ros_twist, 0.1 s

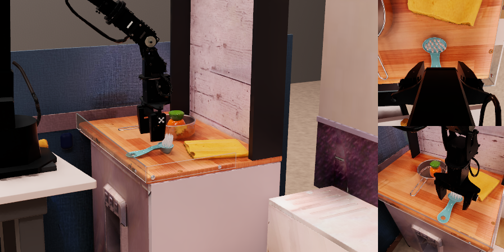R 255 -45 49, 2 0 -100, -7 -100 0, 55. Camera -195 -1062 362, 44 86 -26, 89 -46 1

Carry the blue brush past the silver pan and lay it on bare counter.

twist: {linear: {x: 0.000, y: -0.016, z: -0.093}, angular: {x: 0.00, y: 0.04, z: -0.02}}
gripper: {position: 0.056}
